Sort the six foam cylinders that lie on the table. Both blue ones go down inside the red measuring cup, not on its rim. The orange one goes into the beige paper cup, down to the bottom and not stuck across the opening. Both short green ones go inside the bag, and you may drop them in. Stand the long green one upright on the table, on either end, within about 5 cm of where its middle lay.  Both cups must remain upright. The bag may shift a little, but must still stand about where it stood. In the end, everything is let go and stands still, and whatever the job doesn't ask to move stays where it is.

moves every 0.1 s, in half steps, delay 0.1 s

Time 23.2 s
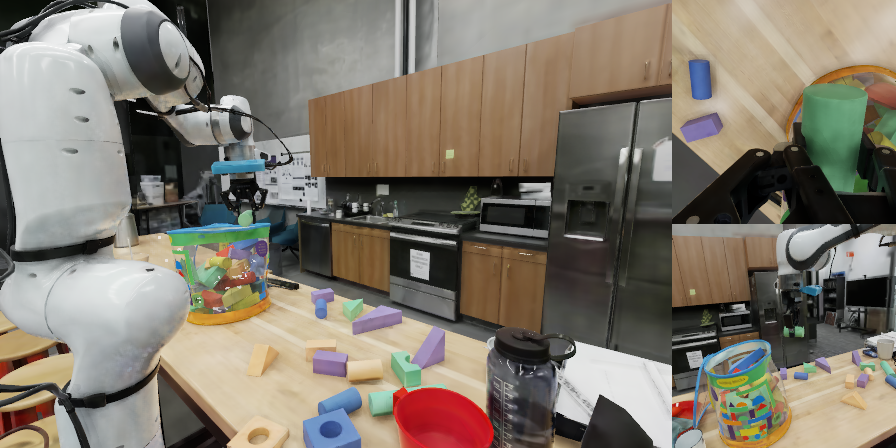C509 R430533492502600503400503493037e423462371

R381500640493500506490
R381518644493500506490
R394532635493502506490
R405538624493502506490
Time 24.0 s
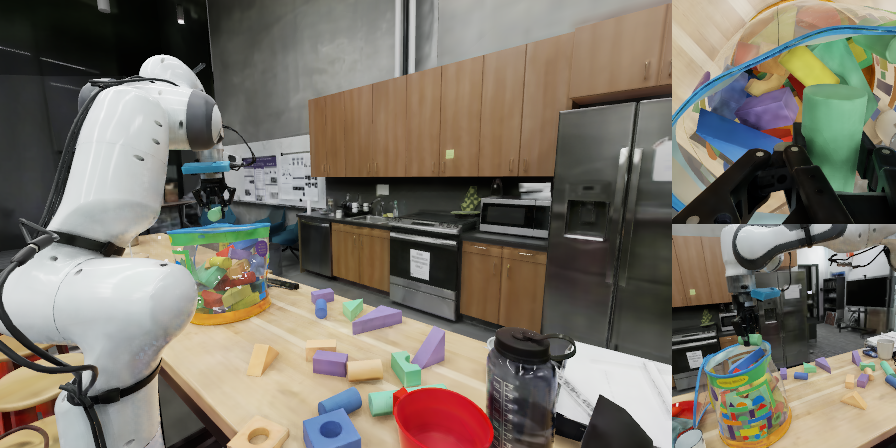C509 R401537518502600502400502493037e422475399

R500510524496500505490
R502508516
R501510513
R499512513
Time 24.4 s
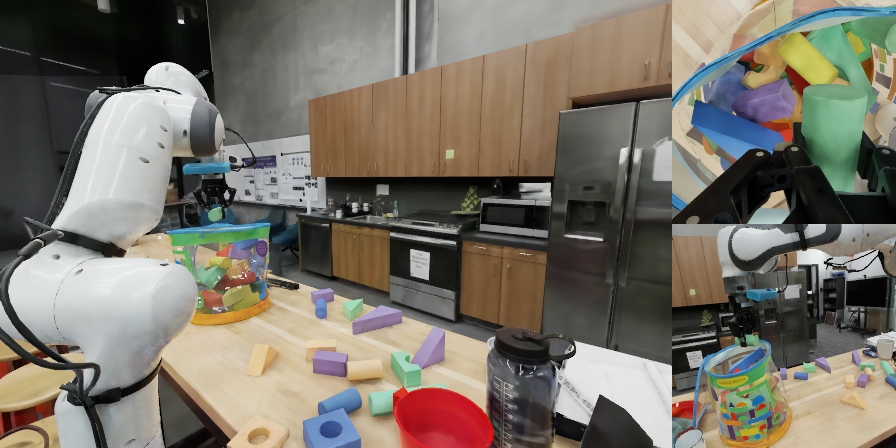C509 R401536520501600501400501494037e422478402

R501512513
R501510512
R503504508
hold
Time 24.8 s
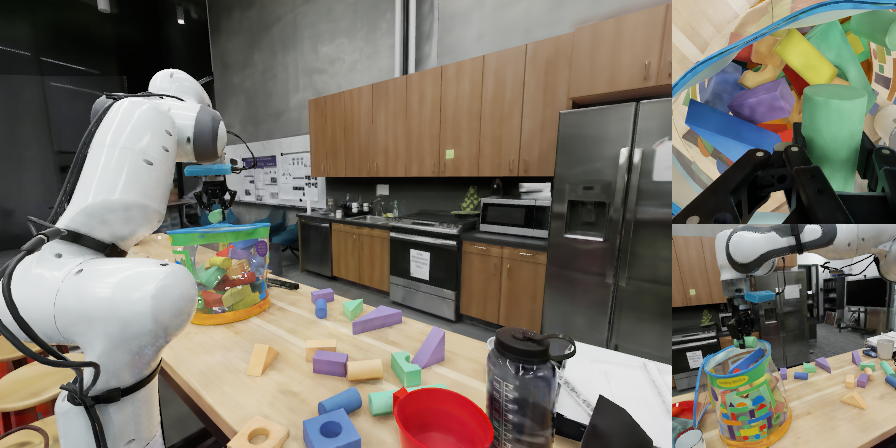C509 R401539522500600499400500494037e422480404

R503494499
R502494496
R501496494
R501500494
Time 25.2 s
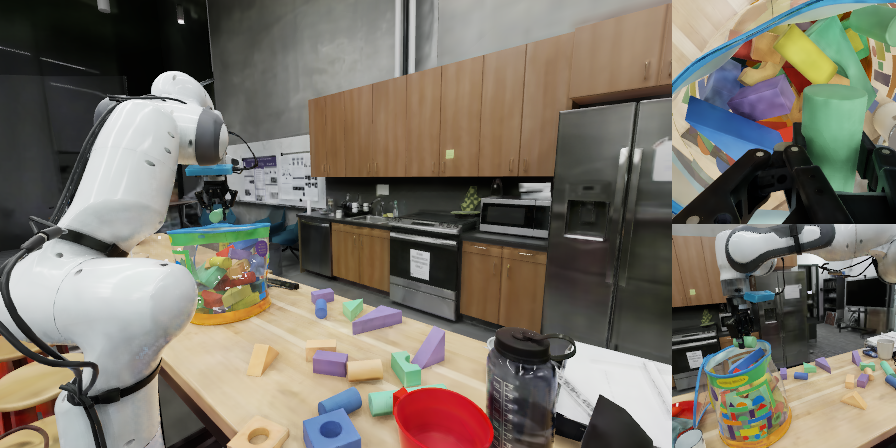C509 R401538522500600500400500494037e422481405

R501500494
R502502495
R502502495
R502502495
R502502495
R502502495
R502500495
R502498496
hold
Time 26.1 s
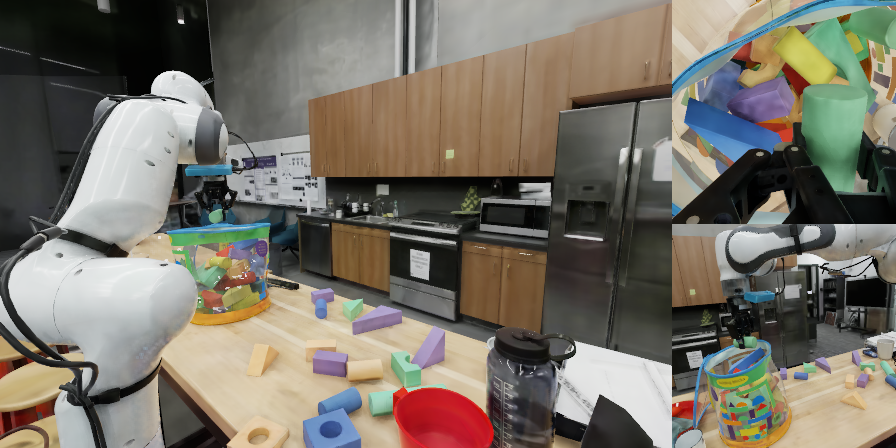C509 R401538521500600499400500494037e422480404

hold
hold
hold
hold
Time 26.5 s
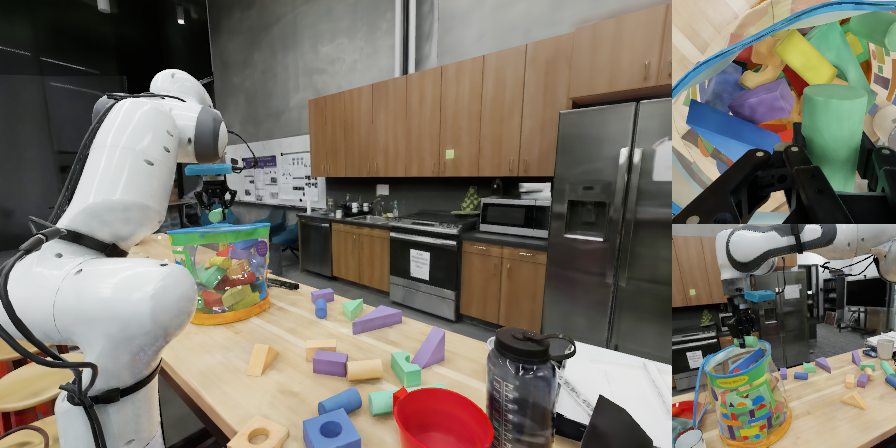C509 R401538521500600499400500493037e422480404

R501502503
R500502504500500500529
R500500504500500500529
R500500504500500500529
R498500504500500500522
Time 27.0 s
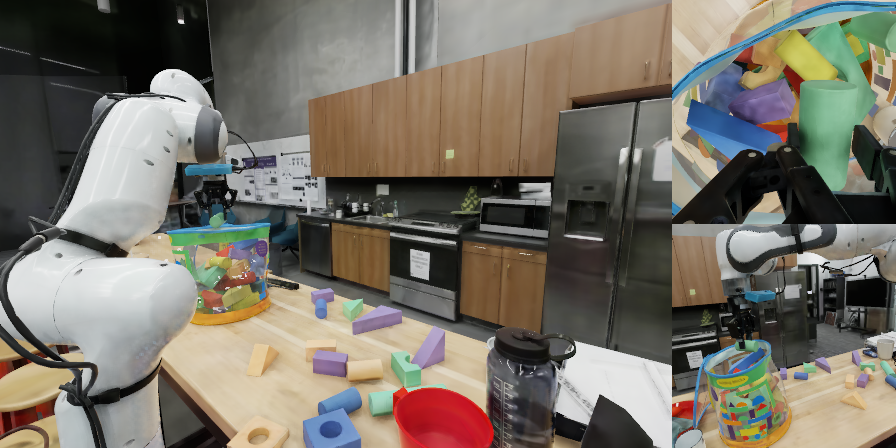C509 R401538521500600499400500493053e422480404

R521496496500500500513
R545490487
R599486465
R640482442
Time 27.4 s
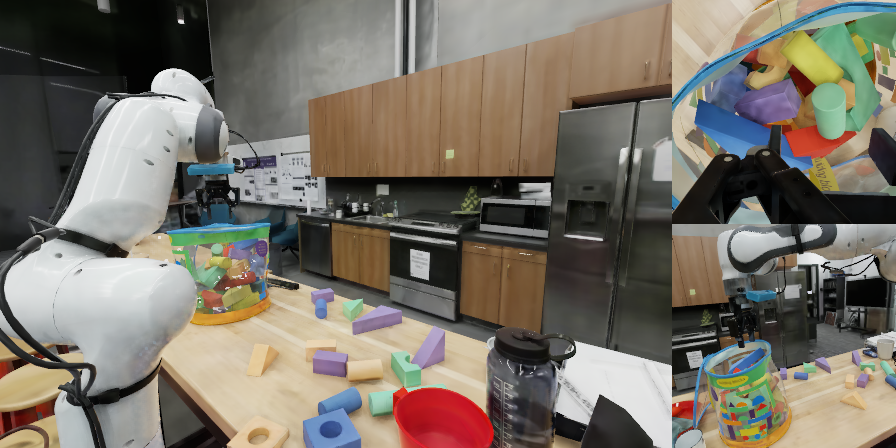C509 R407537520501600499400501493067e424478401

R669488420
R680496405
R675524402
R663550408501502503500
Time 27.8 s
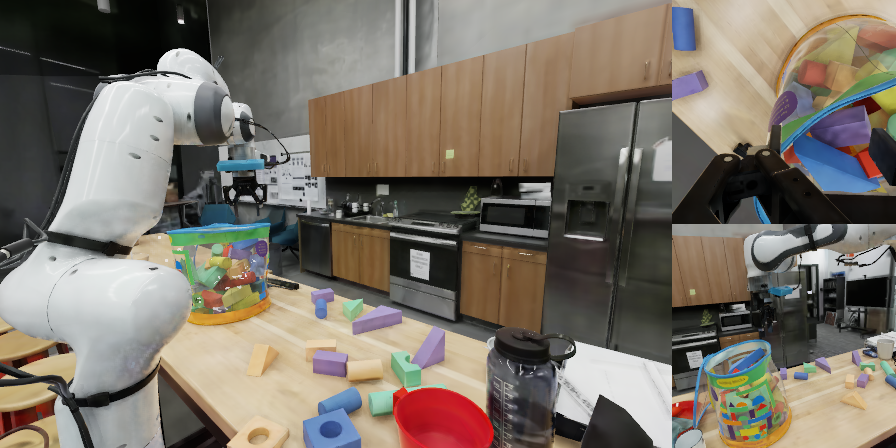C509 R436536511501600499400501493067e430472393

R641590429
R621618449
R601640470
R590648485
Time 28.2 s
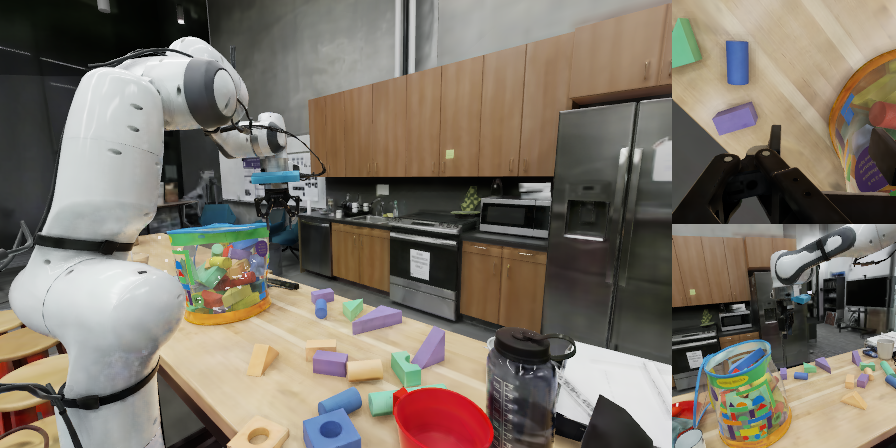C509 R460551502502600498400502494067e435469387

R580650498502500505500
R577650508502500505500
R575648514
R575646518
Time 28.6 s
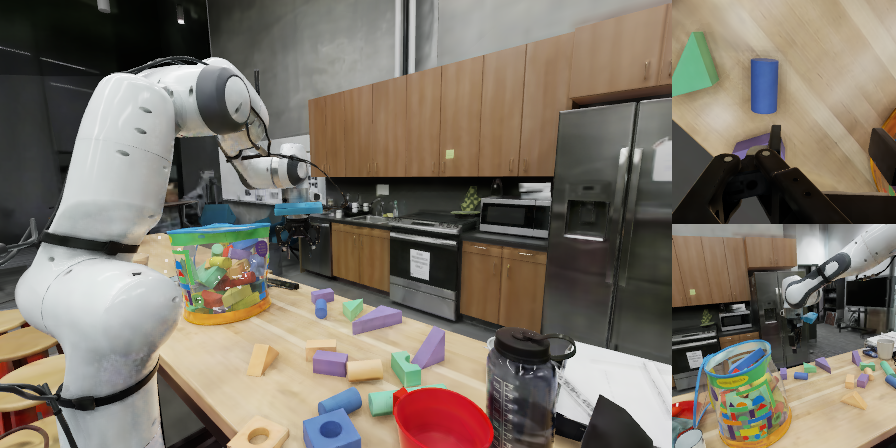C509 R473574499500600498400500494067e441473390

R568634519
R561622520
R543592521
R529568524
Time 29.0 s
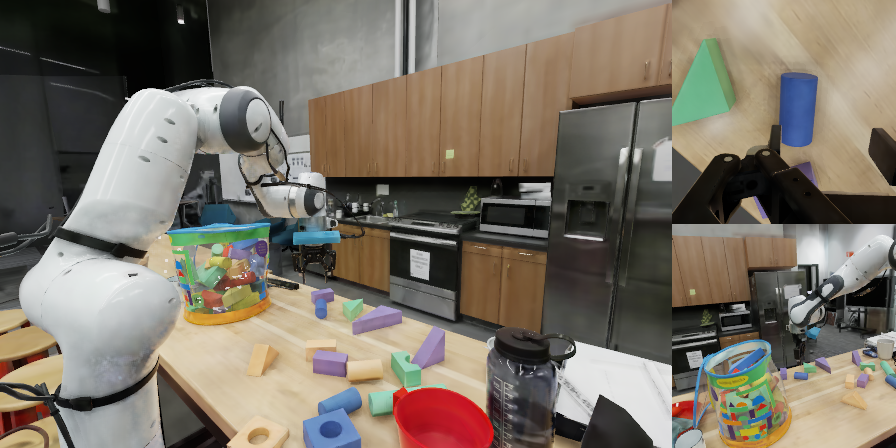C509 R484593499500600498400500495067e447479396

R515534524
R506512527
R504500526
R502498525
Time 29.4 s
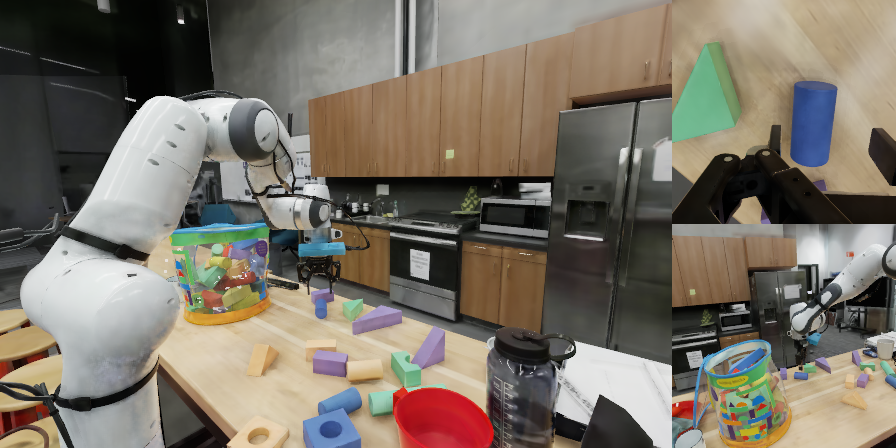C509 R485598499500600498400499494067e449482398

R501500522
R502500521
R500502520
R498504514
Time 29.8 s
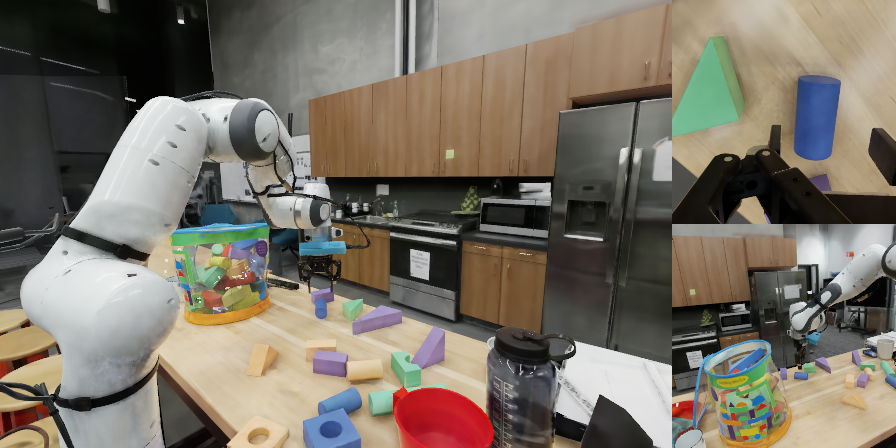C509 R486597501500600499400500494067e449482399

R496504509
R494502504
R496500500
R497498497
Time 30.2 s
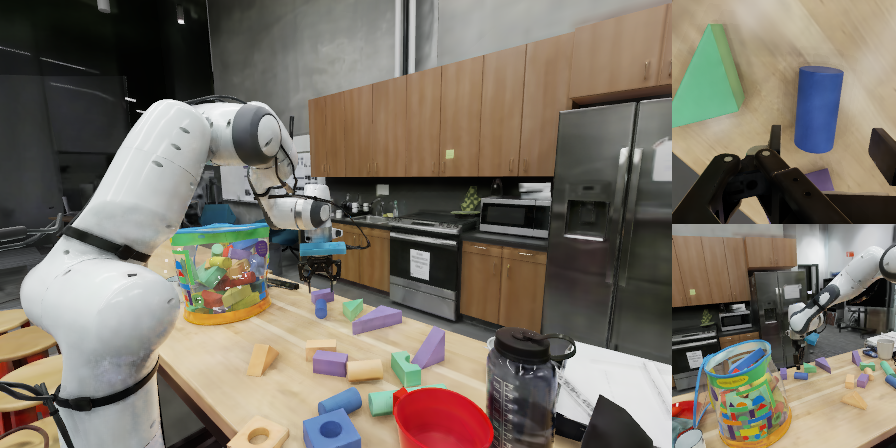C509 R486598502500600500400500494067e449483400

R500496496
R501498494
R501498494
R500498496
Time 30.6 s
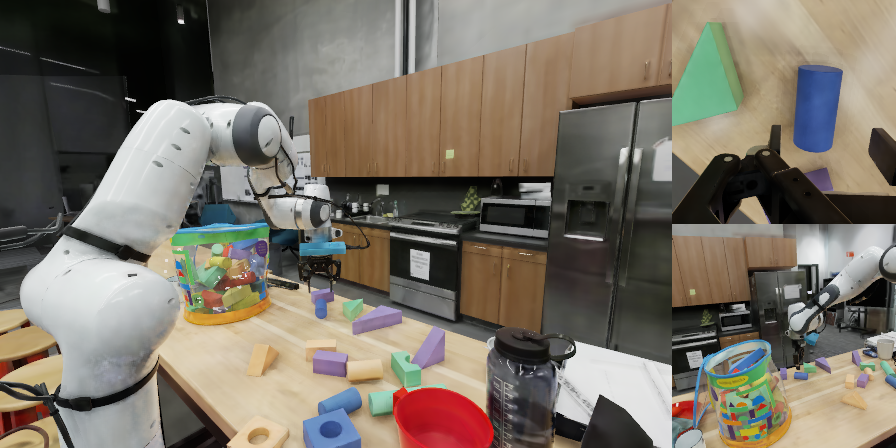C509 R485598502500600499400500494067e449483400

R500498496
R500498496
R499498497
R501498498
R501498498
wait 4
R499532497500504500500
R498568499500506500500
R498590499
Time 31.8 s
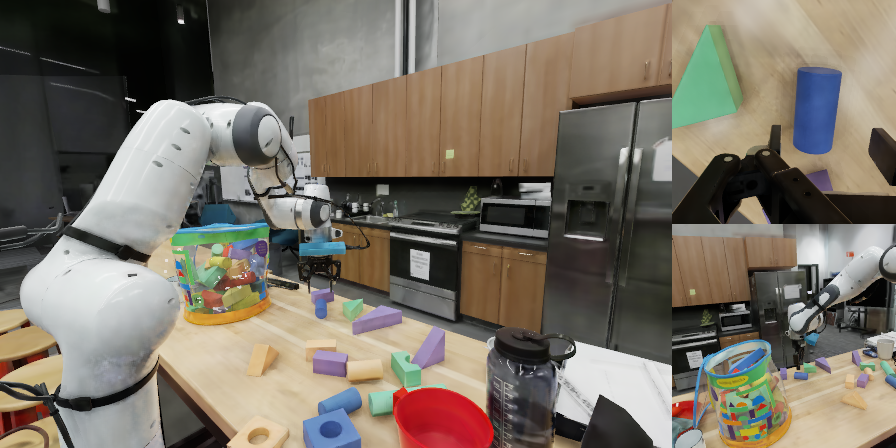C509 R485599502499600498400499495067e450484401

R498604504
R501590507
R503570508
R502542510505500498500
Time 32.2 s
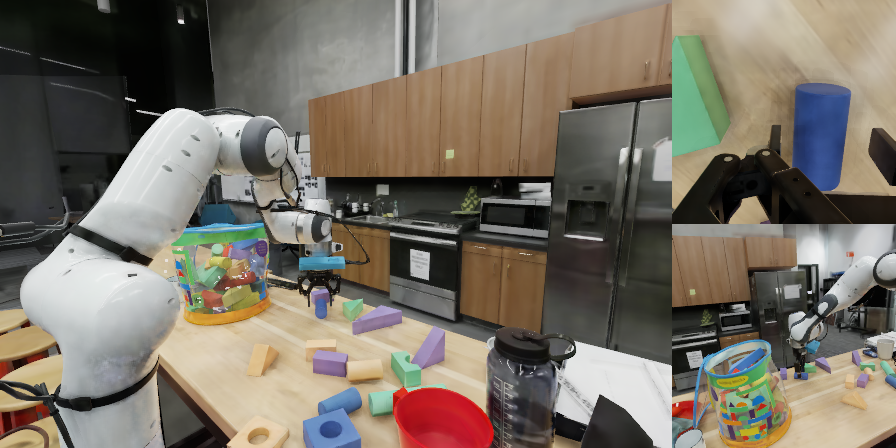C509 R485612501498600497400498496067e452488404

R504522511506500496500
R502512510506500496500
R502510510
R501510507
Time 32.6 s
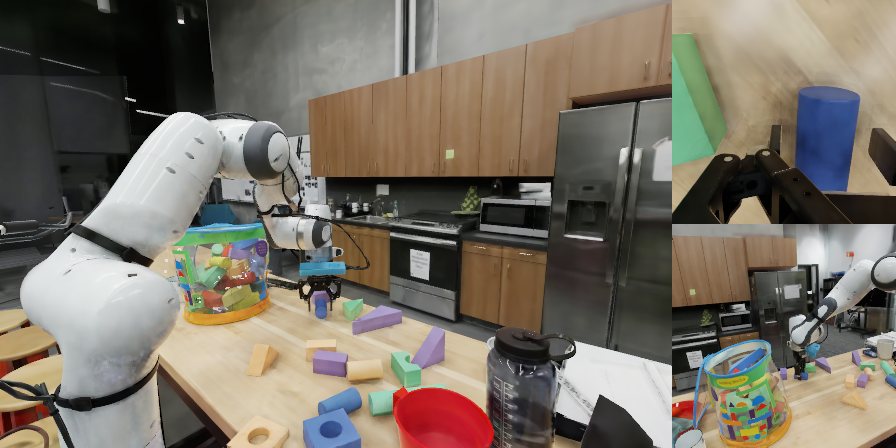C509 R485613501499600498400499496067e452489405

R501510507
R500512504
R499510502
R498508499
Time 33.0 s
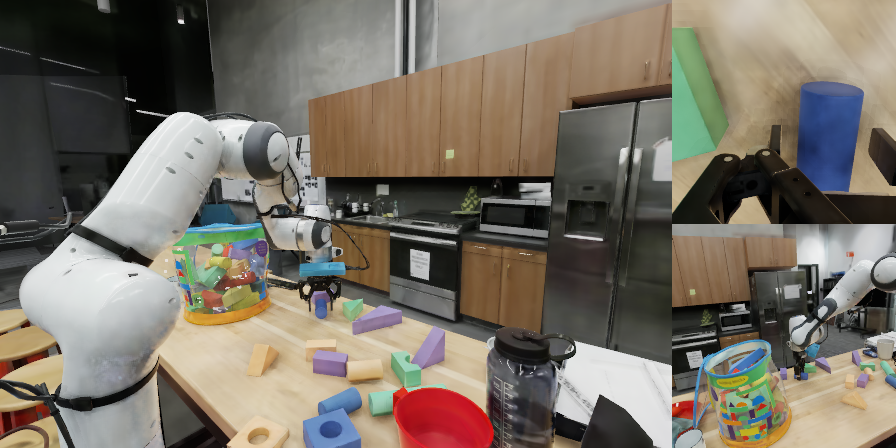C509 R485614502500600500400500496067e452490405

hold
hold
hold
hold
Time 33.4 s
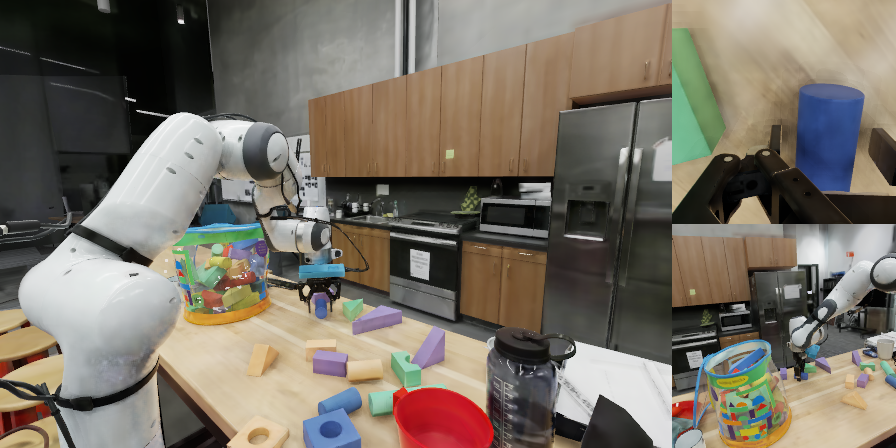C509 R485615502500600500400500496067e452490405

R500498500499500502460
R500498500499500502460
R500498500499500502460
R500498500499500502460
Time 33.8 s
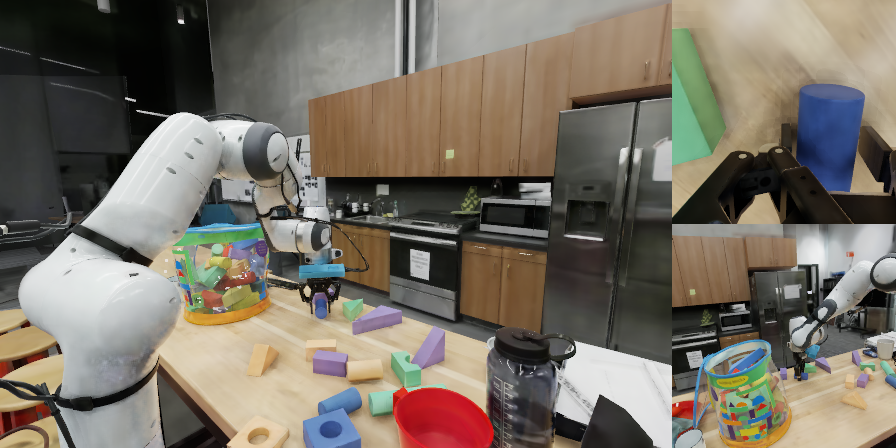C509 R485615502500600500400500496044e452490405

R500498500499500502460
R500498500499500502462
R500498500499500502463
R500498500499500502464
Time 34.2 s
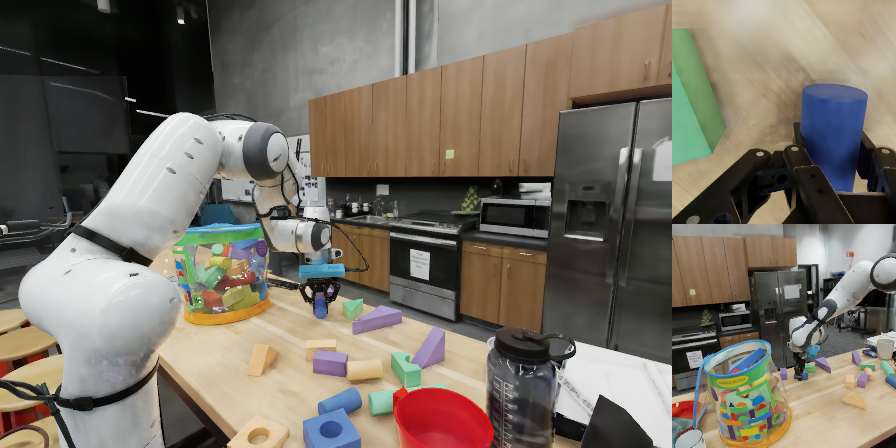C509 R485615502500600500400500496036e452490405

R500498500499500502464
hold
hold
hold
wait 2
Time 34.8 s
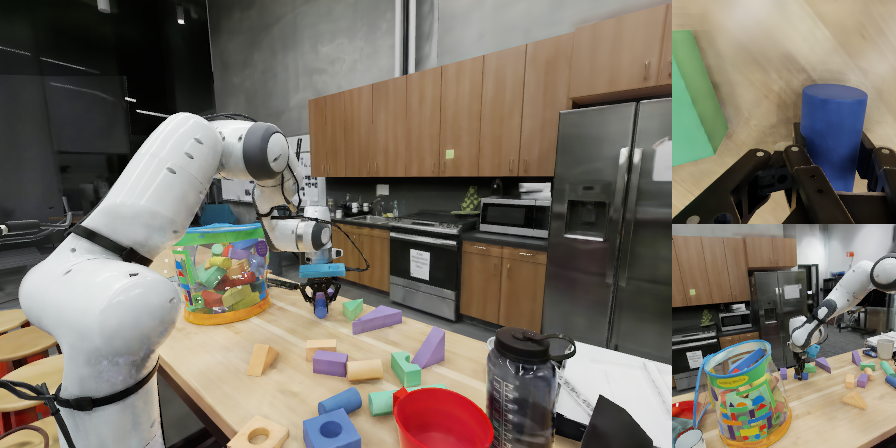C509 R486615502500600499400500496036e452490405

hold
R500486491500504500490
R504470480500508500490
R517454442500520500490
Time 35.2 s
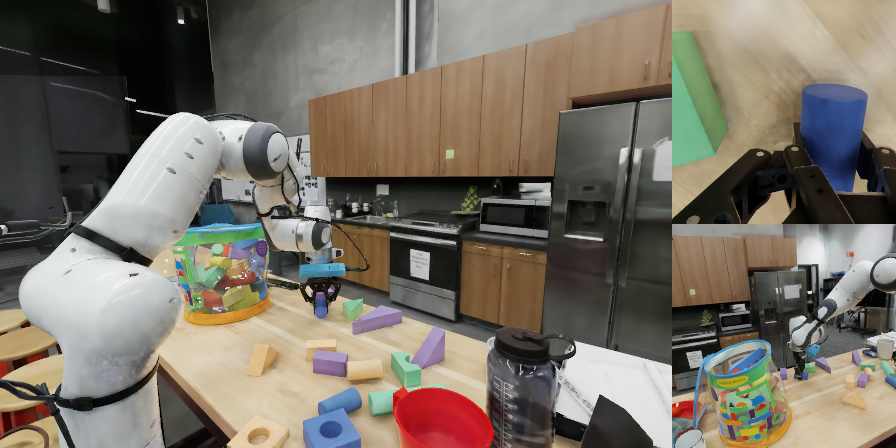C509 R486614502500600499400500497036e452488404

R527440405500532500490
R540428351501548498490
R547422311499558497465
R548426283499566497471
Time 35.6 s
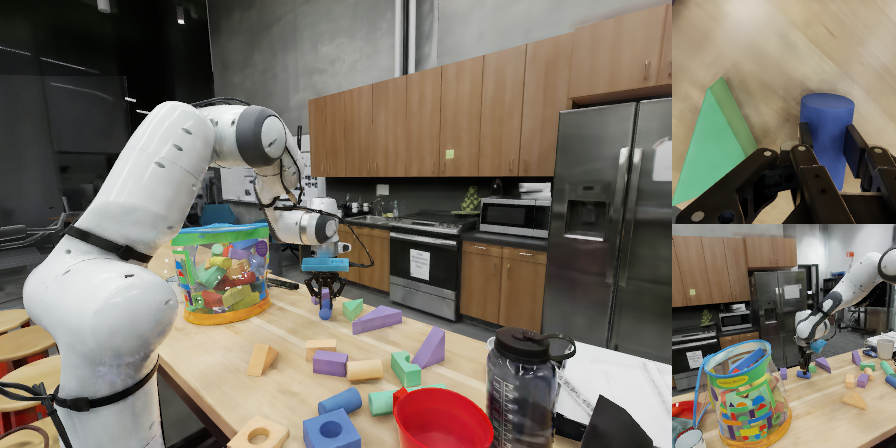C509 R492605489498600499401498516020e451481396

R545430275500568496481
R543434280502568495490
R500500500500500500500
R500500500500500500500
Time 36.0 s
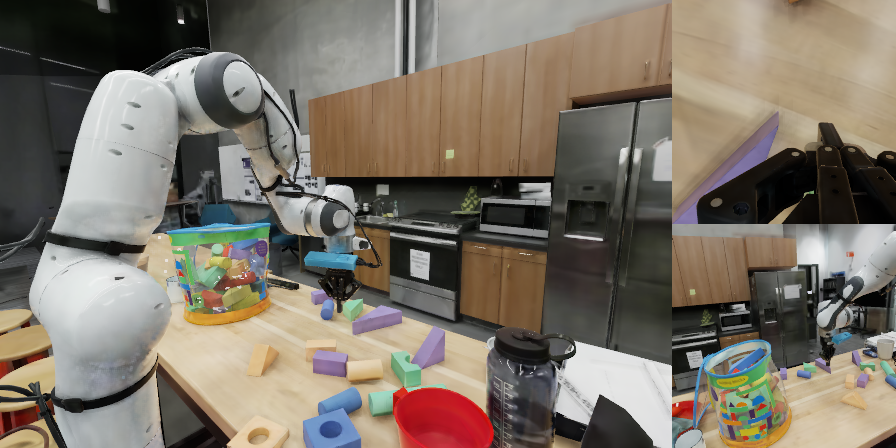C509 R502596461498600497410499544000e447471383

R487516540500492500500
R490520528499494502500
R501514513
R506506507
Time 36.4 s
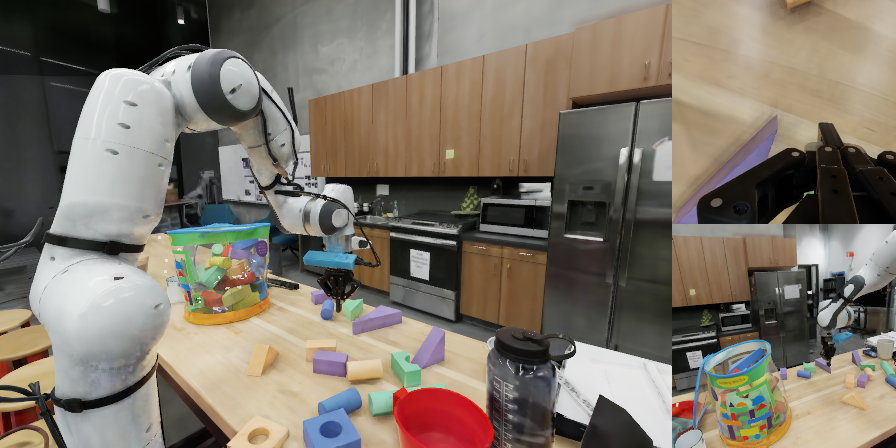C509 R500598466497600497409498540000e447470382

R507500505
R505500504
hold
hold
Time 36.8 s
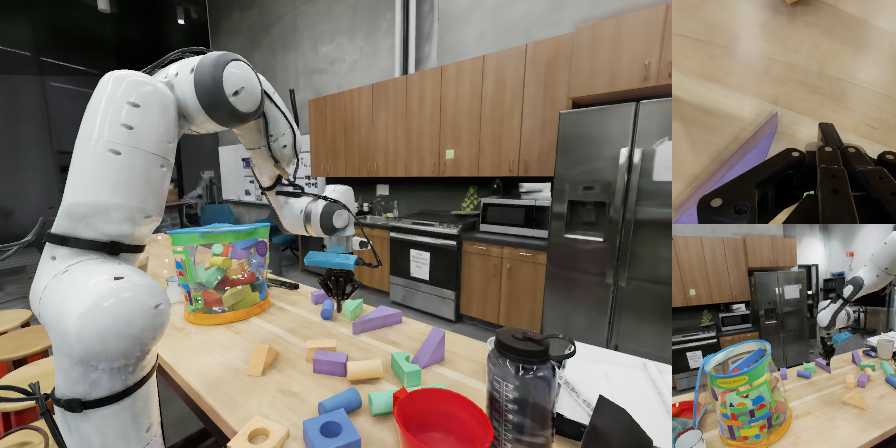C509 R500598466497600498409498541000e447471383

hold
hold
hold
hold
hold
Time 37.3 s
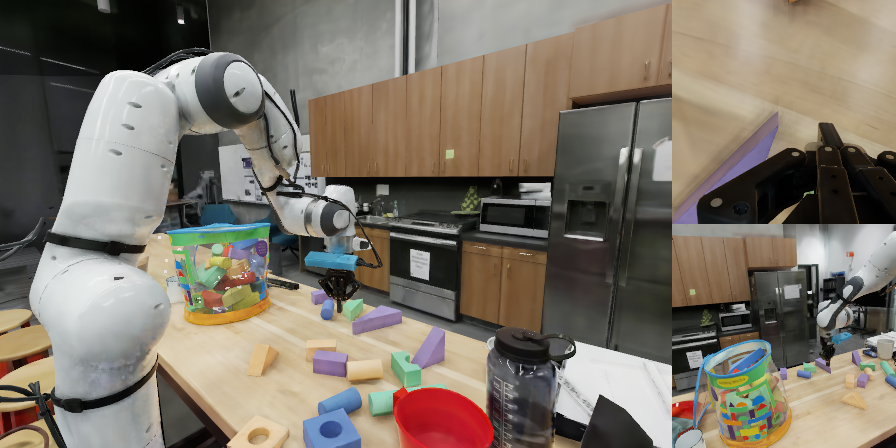C509 R501599466497600498408498540000e447471383

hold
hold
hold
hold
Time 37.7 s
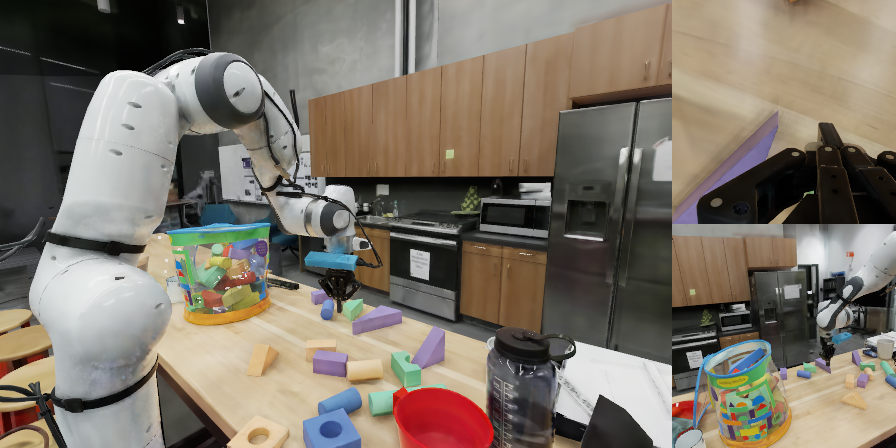C509 R500599466497600498408498540000e447471383

hold
R492492523500498500540
R482486547500494500540
R463476598501478498540
R450470638501464498540
